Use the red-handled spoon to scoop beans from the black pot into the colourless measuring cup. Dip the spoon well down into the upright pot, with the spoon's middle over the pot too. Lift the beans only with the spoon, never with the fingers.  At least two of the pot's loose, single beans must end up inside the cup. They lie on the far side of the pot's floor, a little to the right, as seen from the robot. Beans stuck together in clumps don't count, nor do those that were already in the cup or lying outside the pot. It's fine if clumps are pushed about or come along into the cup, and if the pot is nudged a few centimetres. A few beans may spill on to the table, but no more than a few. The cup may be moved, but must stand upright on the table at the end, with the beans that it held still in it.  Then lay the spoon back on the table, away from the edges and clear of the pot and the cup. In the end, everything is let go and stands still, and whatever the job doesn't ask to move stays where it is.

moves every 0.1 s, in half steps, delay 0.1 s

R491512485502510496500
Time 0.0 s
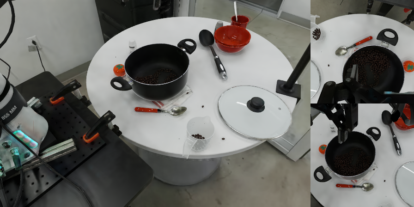C550 R485561380484596478414498552084e410449323

R484524471504520494500
R476536456507530489500
R468540445507536485500
R463540439507538483500
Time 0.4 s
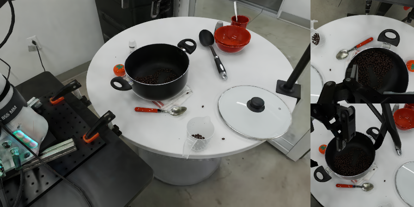C550 R484565377484597480419499559084e409449322

R461538437508540479500
R461538435506540476500
R461538433504540474500
R461540433504538474500
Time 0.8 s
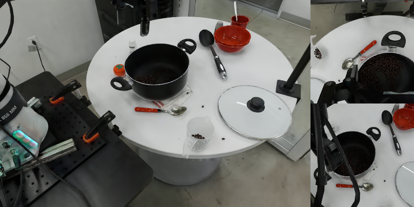C550 R479573369488598485433504574084e403449316

R463540435502538474500
R465542437502538472500
R467544441502538472500
R468550445502538472500
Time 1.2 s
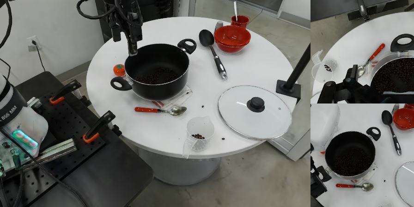C550 R475580360496599487449509585084e395450311

R470556449504538472500
R476564456504536474500
R481572462506536474500
R488580477512534479500e620520379
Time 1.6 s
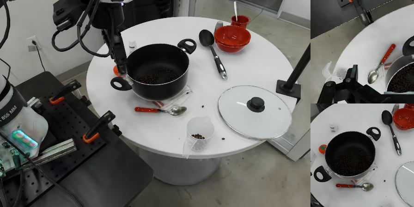C550 R471589353506599487466514593084e392451309

R490594497519534484500e651510426
R491582507519528488500e632508451
R491600515527528494500e651496541
R494608520530526500500e663490636
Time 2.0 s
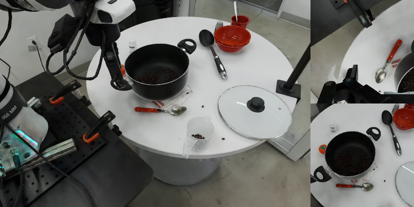C550 R471597352513599492479510597084e402452301

R501590512522520504500
R510584505515514507500
R520574504513510507500
R526568504513508507500
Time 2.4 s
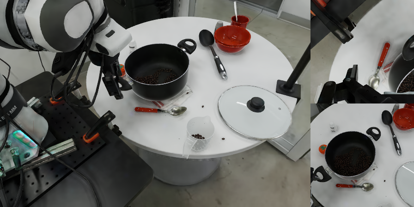C550 R469608356511599507490494599084e420451314

R522562502513506507500e626548609
R516548503513506507500e603544567
R510544505509506507500
R509536509506504504500
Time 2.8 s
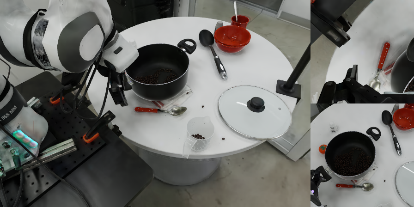C550 R471615356509599513493488599084e433455330

R509530513
R511526513502502498500
R511524513
R511524511500500498500
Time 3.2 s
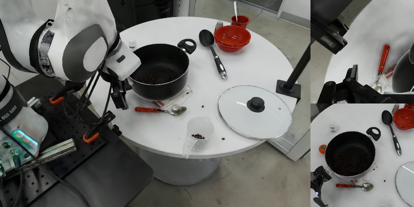C550 R471619357508599515496485599084e439459336

R510522505
R512514499
R512510499
R512504499
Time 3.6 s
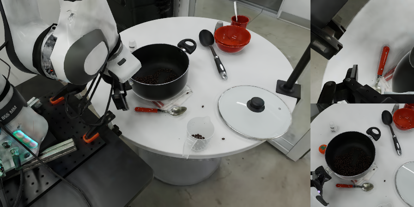C550 R471621358508599515497485599084e442461341

R512502501
R510502501
R510502501
R508502501
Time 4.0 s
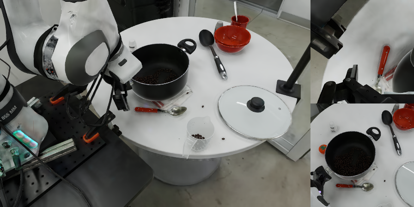C550 R472622358508599515497485599084e443462341

R506502498
hold
hold
hold
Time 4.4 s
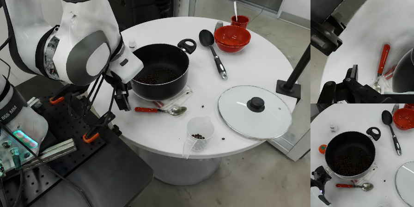C550 R473622358508599515496485599084e443462342

hold
hold
hold
R512490503500504496473
R524480506499508492473
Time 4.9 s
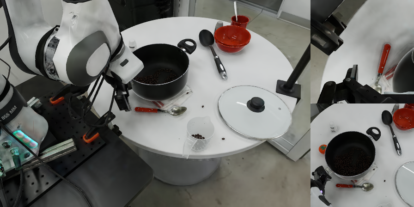C550 R473622358509599515496486599083e443462343

R547474520497512486476
R563468533498516480485
R551472534499514482495
R551466540497514484500
